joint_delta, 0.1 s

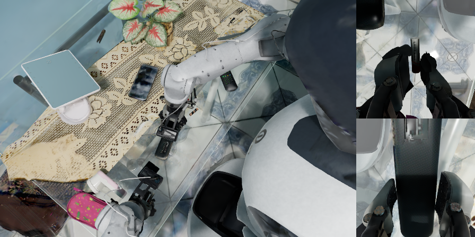R joints -23 -59 6 -84 -39 -46 52, 387 -46 18, -9 37 -92, 97 22 0, 48. L joints 0 -31 34 -106 43 -27 -21, 311 212 13, 0 -39 -92, -100 -2 0, 9. Camera 182 228 947, 21 -32 -92, -85 -53 0

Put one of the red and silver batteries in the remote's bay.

R519500468503501511474486 L500500500500500500500495
